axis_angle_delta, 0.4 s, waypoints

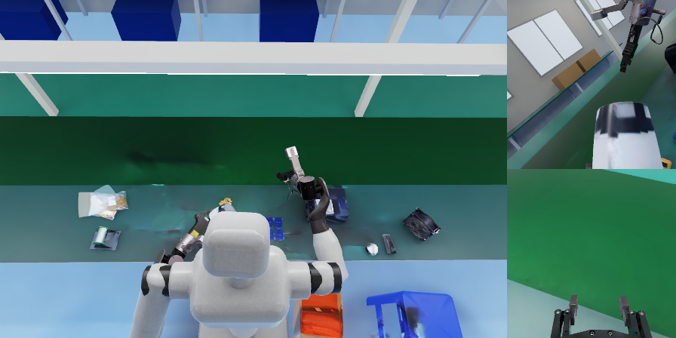R 537 -197 135, 71 22 -67, 30 -95 0, 53. L 351 134 116, 84 -54 -3, -46 -67 -58, 5. Camera -193 -18 1322, 53 -2 -85, -2 -100 2

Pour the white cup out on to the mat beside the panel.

right position: -1.5 1.7 0.8; rotation: -0.35 0.28 0.90 7.0; gripper: 5.2
left position: 0.8 0.9 1.1; rotation: 0.91 -0.37 -0.16 18.2; gripper: 0.0
